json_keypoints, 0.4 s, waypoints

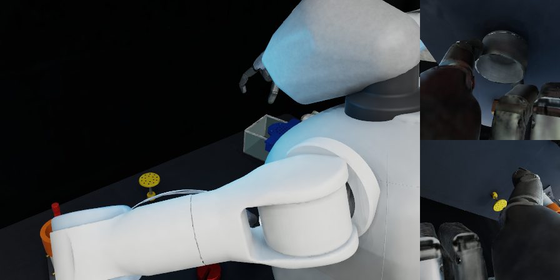R 449 -224 301, -11 16 -98, -98 15 13, 95, tips -67 -39 198, -70 -150 199, -27 -76 98, -7 -80 92, 11 -87 83. L 238 28 37, -12 -13 -98, 60 -80 3, 53, tips -53 66 199, -54 132 200, -22 76 100, -3 78 94, 16 85 83. Camera -194 547 797, 63 -56 -55, -66 -75 0
{"right": {"points": [461.7, -242.6, 418.3, 504.9, -232.3, 292.9, 392.3, -215.2, 308.1], "thumb": [-67.3, -38.8, 198.1], "index": [-70.2, -150.2, 198.5], "middle": [-27.2, -75.5, 98.1], "ring": [-7.1, -79.9, 92.4], "little": [10.6, -87.3, 83.2]}, "left": {"points": [252.6, 43.5, 154.7, 259.5, -0.9, 37.6, 216.2, 57.6, 35.5], "thumb": [-52.9, 66.4, 199.3], "index": [-54.2, 131.8, 200.0], "middle": [-22.1, 75.8, 99.7], "ring": [-2.7, 77.7, 94.4], "little": [15.7, 84.7, 83.2]}}

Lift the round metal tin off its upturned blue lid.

{"left": {"points": [252.1, 45.3, 148.0, 265.0, -8.1, 31.8, 210.2, 65.6, 28.2], "thumb": [-56.6, 58.3, 199.7], "index": [-57.1, 137.8, 200.1]}}
